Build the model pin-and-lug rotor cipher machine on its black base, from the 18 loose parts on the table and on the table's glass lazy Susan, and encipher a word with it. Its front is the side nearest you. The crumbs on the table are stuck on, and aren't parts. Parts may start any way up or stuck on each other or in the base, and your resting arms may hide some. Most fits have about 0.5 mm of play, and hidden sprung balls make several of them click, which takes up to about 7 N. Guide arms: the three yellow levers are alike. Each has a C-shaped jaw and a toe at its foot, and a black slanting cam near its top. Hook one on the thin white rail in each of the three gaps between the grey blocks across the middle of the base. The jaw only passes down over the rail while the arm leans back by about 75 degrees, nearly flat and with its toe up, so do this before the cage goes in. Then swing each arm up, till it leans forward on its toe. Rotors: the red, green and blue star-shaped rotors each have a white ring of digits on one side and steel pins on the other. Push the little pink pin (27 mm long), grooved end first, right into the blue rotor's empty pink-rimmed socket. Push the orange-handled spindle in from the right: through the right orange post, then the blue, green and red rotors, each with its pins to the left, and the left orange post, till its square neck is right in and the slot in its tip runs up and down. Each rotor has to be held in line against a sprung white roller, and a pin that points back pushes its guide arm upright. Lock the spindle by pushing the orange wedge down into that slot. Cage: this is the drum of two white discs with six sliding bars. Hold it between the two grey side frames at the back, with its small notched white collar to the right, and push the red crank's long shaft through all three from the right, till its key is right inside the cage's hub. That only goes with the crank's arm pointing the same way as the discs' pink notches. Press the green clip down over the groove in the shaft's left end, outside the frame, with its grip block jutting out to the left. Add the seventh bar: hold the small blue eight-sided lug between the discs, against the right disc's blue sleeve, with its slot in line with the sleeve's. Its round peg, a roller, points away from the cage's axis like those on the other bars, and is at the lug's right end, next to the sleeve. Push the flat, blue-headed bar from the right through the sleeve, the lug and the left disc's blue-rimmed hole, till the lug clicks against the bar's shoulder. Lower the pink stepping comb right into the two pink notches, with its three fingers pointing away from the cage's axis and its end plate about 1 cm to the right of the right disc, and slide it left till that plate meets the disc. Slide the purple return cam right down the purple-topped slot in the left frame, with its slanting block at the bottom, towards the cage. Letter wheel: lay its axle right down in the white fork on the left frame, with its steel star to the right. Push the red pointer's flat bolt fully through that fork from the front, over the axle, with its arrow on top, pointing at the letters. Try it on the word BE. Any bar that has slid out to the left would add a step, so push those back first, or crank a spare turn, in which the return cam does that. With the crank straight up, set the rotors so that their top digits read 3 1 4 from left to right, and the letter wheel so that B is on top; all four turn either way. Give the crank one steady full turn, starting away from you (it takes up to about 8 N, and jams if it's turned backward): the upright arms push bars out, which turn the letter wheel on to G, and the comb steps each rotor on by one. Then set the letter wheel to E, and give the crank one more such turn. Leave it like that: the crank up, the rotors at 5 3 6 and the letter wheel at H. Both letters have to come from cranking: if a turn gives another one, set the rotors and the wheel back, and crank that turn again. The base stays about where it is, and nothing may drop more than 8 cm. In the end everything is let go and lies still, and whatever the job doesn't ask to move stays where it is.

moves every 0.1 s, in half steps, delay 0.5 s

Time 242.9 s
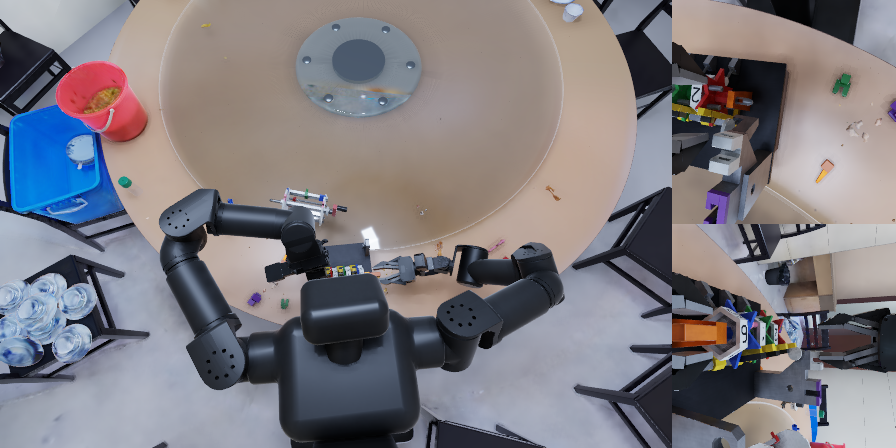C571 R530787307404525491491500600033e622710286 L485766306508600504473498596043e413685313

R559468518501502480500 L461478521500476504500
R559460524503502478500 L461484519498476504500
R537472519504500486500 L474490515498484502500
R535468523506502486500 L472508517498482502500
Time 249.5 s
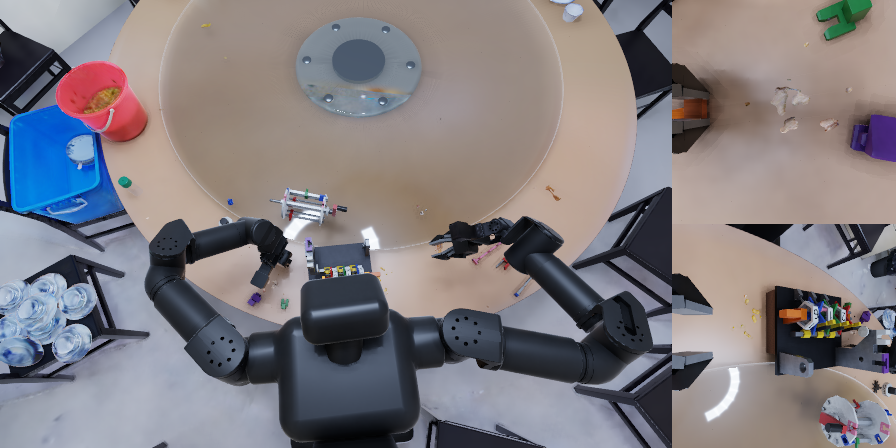C571 R573762320435576494491501600033e634686249 L448815324499600499410499544017e395705298

hold
L500480500
L500460500
L498434506500516500490
L498420510502530500490
L498418516504536498490
L496424514502538498490
L496432514502538500490
L498438514504538500490
L498448512502538500490
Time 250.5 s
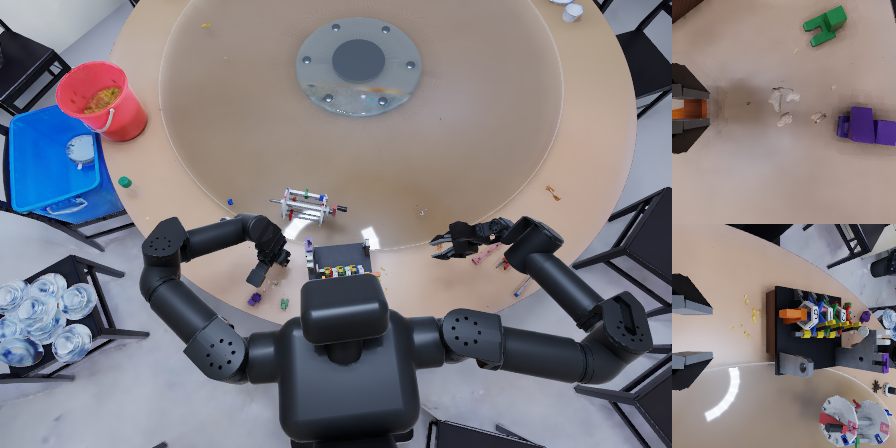C571 R573762320435576494491501600033e634686249 L447806323498600498414499551017e394701298

L498454510502538500490
L498464510502538498490
L498472508502538498490
L496484508502538500490e500466500
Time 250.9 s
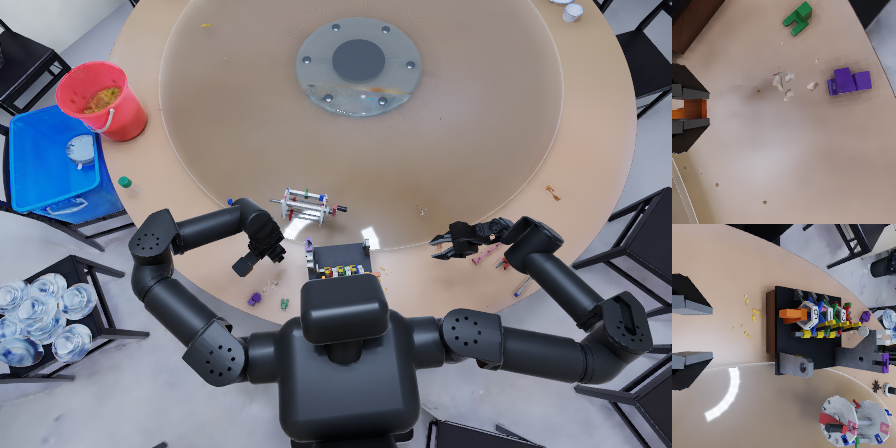C571 R573762320435576494491501600033e634686249 L446792325498600499431500573017e393693299

L496492506502538500490e502462500
L492502502500538502490
L492510502500538502490
L492522502500538500490
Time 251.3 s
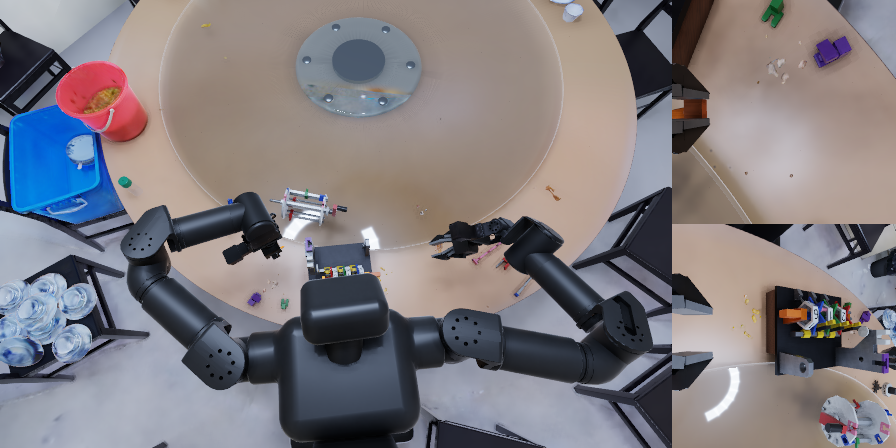C571 R573762320435576494491501600033e634686249 L445784326499600499455500589017e393688299

L492532500500538500490
L490542498498538502490
L492548498498538502490
L488554500500534502490
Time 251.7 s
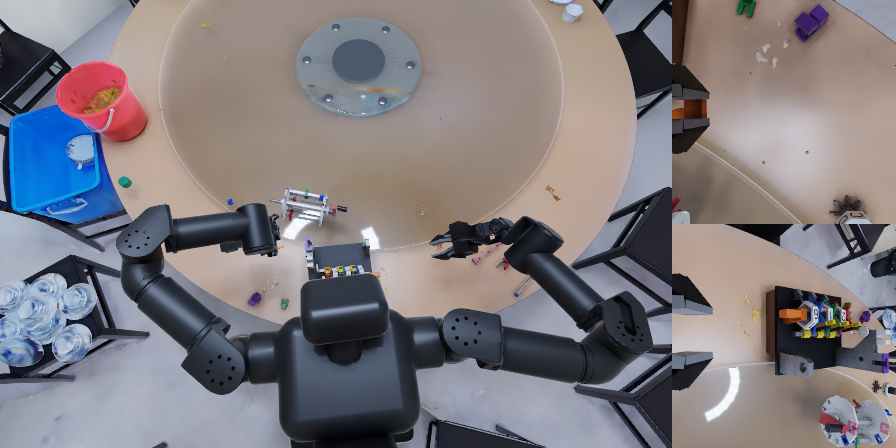C571 R573762320435576494491501600033e634686249 L444784328499600501481499598017e393682299

L488554498498530502490
L492544496498522502490
L494534498498516500490
L496530500500512500490
